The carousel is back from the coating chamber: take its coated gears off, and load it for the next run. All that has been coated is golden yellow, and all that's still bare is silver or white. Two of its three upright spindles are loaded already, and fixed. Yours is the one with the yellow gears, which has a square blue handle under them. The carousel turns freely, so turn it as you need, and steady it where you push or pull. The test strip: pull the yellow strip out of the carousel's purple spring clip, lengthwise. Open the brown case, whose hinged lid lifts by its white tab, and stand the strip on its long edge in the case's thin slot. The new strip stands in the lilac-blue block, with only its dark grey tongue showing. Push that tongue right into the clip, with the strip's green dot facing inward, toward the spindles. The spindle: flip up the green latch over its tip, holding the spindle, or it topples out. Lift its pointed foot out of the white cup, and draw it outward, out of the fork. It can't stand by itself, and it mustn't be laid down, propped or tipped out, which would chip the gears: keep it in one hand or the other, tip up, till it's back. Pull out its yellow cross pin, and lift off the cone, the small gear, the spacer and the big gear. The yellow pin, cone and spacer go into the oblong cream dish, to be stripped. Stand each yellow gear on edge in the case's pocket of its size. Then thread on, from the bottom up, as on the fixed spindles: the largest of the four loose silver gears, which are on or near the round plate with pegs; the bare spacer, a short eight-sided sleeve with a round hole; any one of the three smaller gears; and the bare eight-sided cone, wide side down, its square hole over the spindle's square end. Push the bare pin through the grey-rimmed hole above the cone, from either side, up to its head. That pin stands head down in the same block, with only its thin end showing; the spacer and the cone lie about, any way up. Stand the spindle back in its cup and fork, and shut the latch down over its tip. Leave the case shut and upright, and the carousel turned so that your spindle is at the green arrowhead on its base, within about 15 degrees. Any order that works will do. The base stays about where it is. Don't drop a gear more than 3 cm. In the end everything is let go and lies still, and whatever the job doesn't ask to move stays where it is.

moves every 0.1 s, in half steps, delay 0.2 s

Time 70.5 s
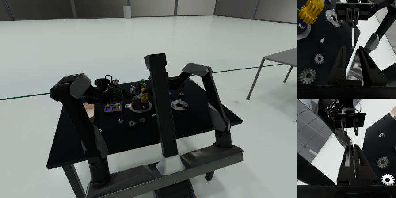C532 R492616454416489447457573553003 L480617443585523548548428449022

L503496497
hold
R502496501
hold
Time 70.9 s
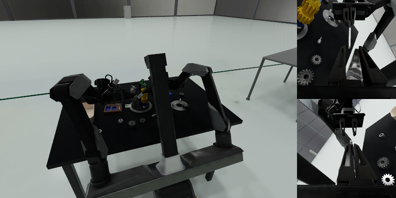C532 R492616454416489446457573552003 L481616442586521547546428448022

hold
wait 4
L510506509
L521510515498500499500
L524514516
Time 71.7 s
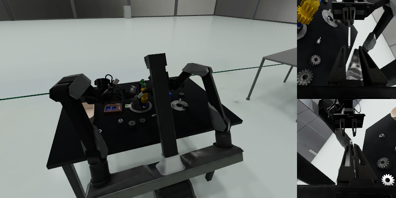C532 R493616454416489446456573553003 L481616442586520547546428448022

L517512512
L514508509
L514506510
L514504510
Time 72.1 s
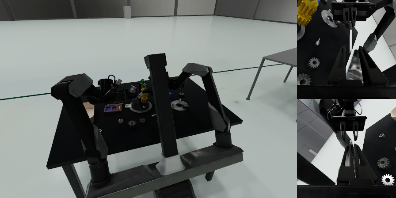C532 R493616454416489446456573553003 L485617444586521547545427448022

L514504510
L514504510
L514504510
L510504507498502499478
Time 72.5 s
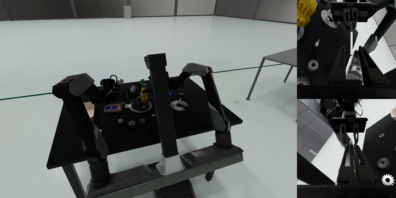C532 R493616454416489446456573553003 L487618446586521547545427448022

L505502504498502499478
L501500504500500500491
hold
hold
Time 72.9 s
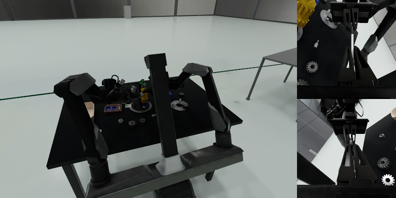C532 R493615454416488446456573553003 L488618446586521546545427448004

hold
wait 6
R498500499500500500518
R498500499500500500518
R500500500500500500512
